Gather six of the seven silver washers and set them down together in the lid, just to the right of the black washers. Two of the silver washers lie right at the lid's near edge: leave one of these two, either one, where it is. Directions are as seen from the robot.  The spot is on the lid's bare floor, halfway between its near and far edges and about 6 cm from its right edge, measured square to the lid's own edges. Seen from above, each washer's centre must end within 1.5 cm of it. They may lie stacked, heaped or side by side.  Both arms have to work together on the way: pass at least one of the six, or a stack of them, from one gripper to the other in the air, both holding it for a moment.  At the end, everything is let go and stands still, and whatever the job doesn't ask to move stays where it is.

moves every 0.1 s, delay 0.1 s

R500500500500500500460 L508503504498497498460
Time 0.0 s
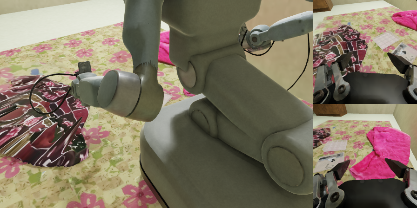C537 R569665578442556559570498571102e663574475 L426665490475556579596502529102e491585362

R500500500500500500460 L517507508496494495460
R500500500500500500460 L529508515496492493460
R500500500500500500460 L532509518495491493460
R500500500500500500463 L530507518496492493461
R500500500500500500475 L529506518496492493473
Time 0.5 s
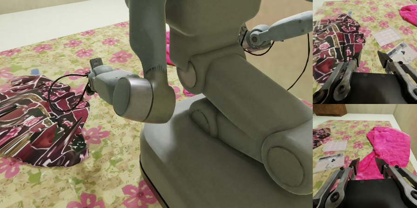C537 R569665578442556559570498571041e663574475 L436671493470565570590496542042e498590365

R500500500500500500490 L531509518495491492488
L529507518496492493500
L528507518496492493500e505518517
L530510518495490492500e504520520
L530509518496493493500
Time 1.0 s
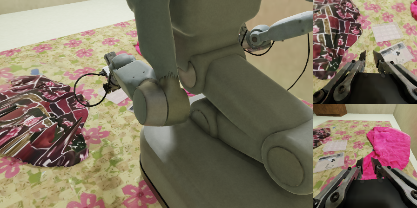C537 R569665578442556559570498571024e663574475 L449677499468576556580490559023e507600375

L530509519496492493500
L529512517494490492500e513522530
L529511518496492492500e497519523
L527512517495493494500
L529515516494491493500
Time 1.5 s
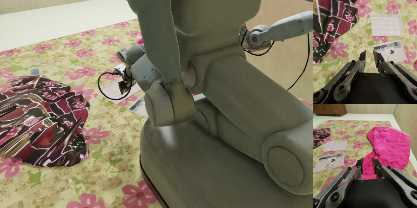C537 R569665578442556559570498571024e663574475 L463682507471585543568487572023e512610387

Re500500500 L521509514497495495500e495513519
Re500500500 L507502506e481506502
L507504505498498498500
Re500500500 L509504505498498498500e494506508
Re500500500 L506502505e483504501
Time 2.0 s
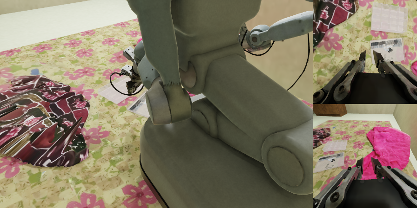C537 R569665578442556559570498571024e663574475 L471686511473589536560486578023e511615395

Re500500500 Le479502497
Re500500500 Le482501497
L512507507498496497500
Re500500500 L512507507498496497500e498508514
Re500500500 L508503506e485505506
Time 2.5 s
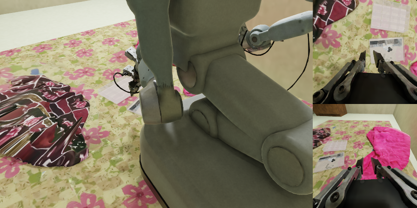C537 R569665578442556559570498571024e663574475 L473688512475591533557486581023e506617397

Re500500500 L498500500e478502500
L512506507497496497500
Re500500500 L512506507497496497500e496508517
L516507511498496496500e492509518
Re500500500 L505505504498497498500e487506511
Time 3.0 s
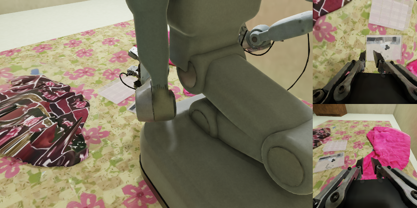C537 R569665578442556559570498571024e663574475 L478690514477593529552487584023e502620402

Re500500500 L505502504e485503506
L510508506497496497500
Re500500500 L511508507497497497500e493507517
L518511512496495495500e494509525
L516513510495493496500
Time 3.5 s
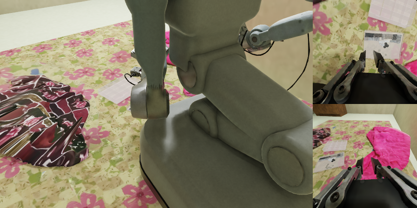C537 R569665578442556559570498571024e663574475 L483694517481595523545488588023e498623409

L525516516495492494500
L526520514493490492500e500508536
L522519514494491493500e490507534
L513518514495493496500
L515518511495493495500
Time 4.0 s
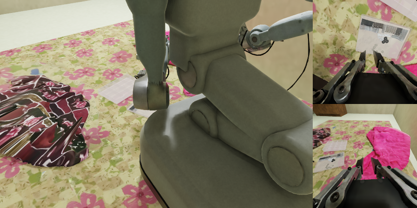C537 R569665578442556559570498571024e663574475 L494702523489599511530492595023e498627425

L513516509495494495500e489503524
L508514507496495496500e479502520
L503510507497497498500
L504509505498497498500
L504508504498497498500e483500511
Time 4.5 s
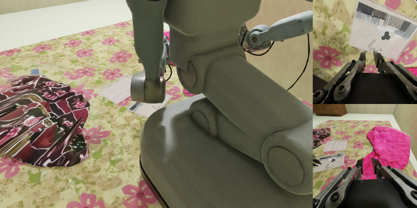C537 R569665578442556559570498571024e663574475 L500709527497600504520497598023e495628435

L502507503498497499500e475500511
L497506504499499500500
L501506503499499499500
L501507502498498499500e483499510
L501505503e477498510
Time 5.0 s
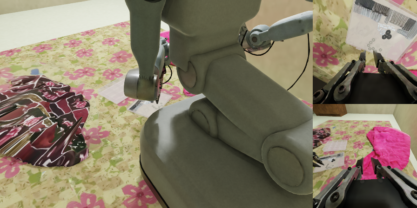C537 R569665578442556559570498571024e663574475 L502712529500600501515499599023e490628439

L496502503
hold
hold
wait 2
L497506499
L495512497
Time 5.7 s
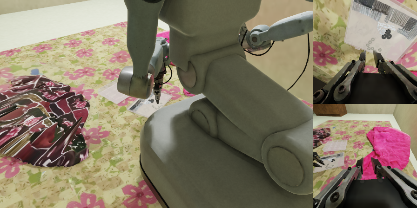C537 R569665578442556559570498571024e663574475 L502713530500600501515499599023e484628441

L495518495e482497502
L496519495e478497504
L494512498
L498507499
L500507500e486497505
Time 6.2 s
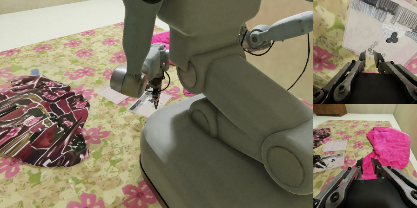C537 R569665578442556559570498571024e663574475 L500720528500600500515500599023e478627442

L500507500e482496507
L496506500
L499503500500500500486
L500503499500500500486
L500502499500500500491
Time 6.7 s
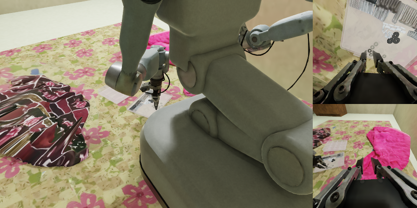C537 R569665578442556559570498571024e663574475 L500722528500600501515499599015e474626444

L500502499
L500502499
L500502499
L499497501
L499493502
L499489502e482495506
L500487502e478493507
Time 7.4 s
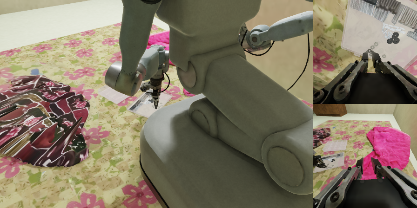C537 R569665578442556559570498571024e663574475 L500721528501600500514500599012e474626445

L497492503
L501496502
hold
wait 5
R496500498498499501500 L500497500503503501500
R492500496495499503500 L500494500506506502500
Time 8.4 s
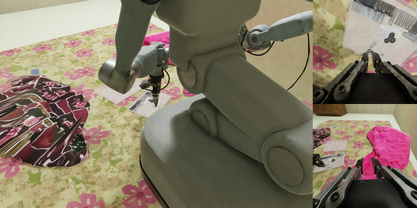C537 R569665578441556558570499572024e663574475 L499718529500600501515499599012e468624445

R485499493492498505500 L501490500510510503500
R480499491491497506500 L502486501513512504500e477493480
R479499491490497507500 L503484500514513504500e475491479
R479500490489497507500 L502483501514514505500
R480500491490497506500 L502483500514514504500
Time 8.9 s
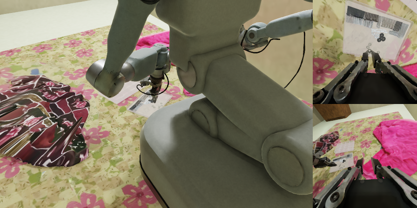C537 R561665573433559546566518573024e663576479 L498712531494597522534481592012e459621436

R480500491490497506500 L502484499513514504500
R480500490489497506500 L501484499513514504500
R480500491490497506500 L502484501514514504500
R479500491490497507500 L500485499514513504500
R480501491489497507500 L501486499513513504500
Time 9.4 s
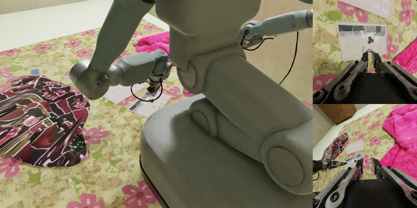C537 R550665568425558531559539571024e662580485 L497703532495587548557463573012e449615425

R480501491489497506500 L500486499513513504500
R480500492490497506500 L500485500513514504500e487486480
R479500491490497507500 L498486499513513505500e488486481
R480501491489497506500 L498486499513512504500
R480501491489497506500 L498487499513513504500
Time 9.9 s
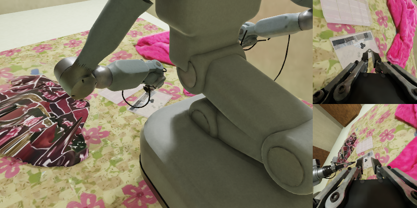C537 R540665562417553515549559564024e659585492 L496695534502572569576453546012e441607416

R480500492490497507500 L497487500513513505500
R480501492489498507500e494507522 L496488500513513505500
R479501492489498506500e495505525 L495488501513513505500
R480502491490496506500 L494488501513512506500
R480501490489496507500 L494488502513512506500
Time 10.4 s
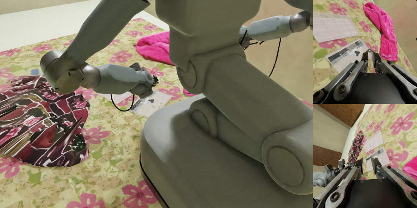C537 R529665557410544501538576552024e656590500 L495686535516553584587453514012e434599412

R480501492489498506500 L495488502513513505500
R479501492489498506500e490508522 L493489502513513505500
R479500492489497507500e490506527 L493489502513513505500e497496497
R481503491490496506500 L494489503513512506500e499498498
R480502491489497506500 L491489504513511506500
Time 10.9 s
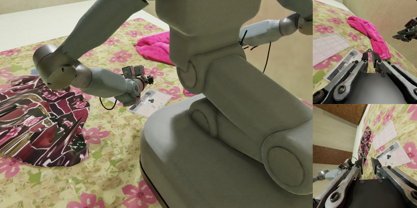C537 R519665552406532488525589537024e650596509 L495678536534533588590461480012e431595412

R478501492489497506500e485511519 L493488504513512505500
R479501493489497506500e485508523 L491488505514512506500
R480502492490497506500 L492488506514512506500
R479502492489497506500 L494488507514513505500e505509506
R480501493490498506500e481510518 L494489508513511505500e508511505
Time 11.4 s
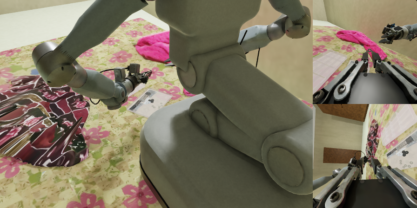C537 R508665547404517478513597519024e641603516 L494670537552514584584478451012e430596415

R487501498494499504500e490500521 L492495507508505504500
R491504496496498502500 L496497504506505503500
R491502497495498503500 L500494505507506502500
R490500497494498503500 L498495506506505503500e509511502
R492501498496499502500e492497518 L498497505505505503500e511511499
